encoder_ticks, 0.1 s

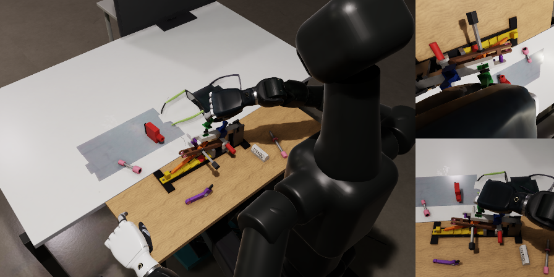R joints -56 -28 46 -18 -50 -1 39, 442 30 173, 25 34 -90, 23 89 40, 10, tips -30 91 168, -32 128 175, -33 99 117, -52 101 114, -69 103 109. L joints 37 46 22 -36 8 8 10, 277 397 164, 78 -39 -48, 62 45 64, 37, tips -8 83 174, -7 140 185, 6 98 122, 25 101 123, 44 103 122. Camera -267 552 1054, 55 -39 -74, -58 -81 0
1412,1732,2573,1846,1481,2038,2493,10,-30,91,168,-32,128,175,-33,99,117,-52,101,114,-69,103,109,2464,2567,2301,1633,2142,2134,2162,37,-8,83,174,-7,140,185,6,98,122,25,101,123,44,103,122

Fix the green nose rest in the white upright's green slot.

1414,1729,2573,1850,1487,2032,2489,0,-30,91,168,-32,128,175,-33,99,117,-52,101,114,-69,103,109,2464,2567,2301,1633,2142,2134,2162,42,-8,84,174,-7,139,185,6,98,122,25,101,123,44,103,122
